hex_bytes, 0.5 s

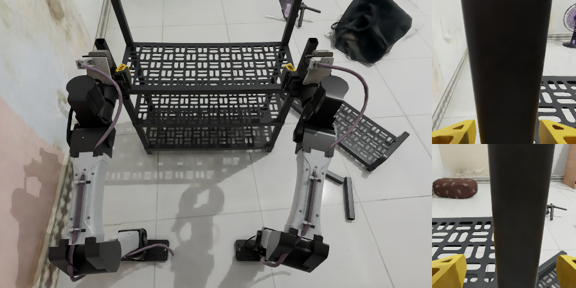R 245 465 527, -4 2 100, 100 0 4, 61. L -277 472 523, -3 3 100, 100 0 3, 41. Camera 940, 1 86 51, 100 -2 0

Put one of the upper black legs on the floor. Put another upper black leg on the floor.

80080481C8008008005847FC7FC7FF80080080092B
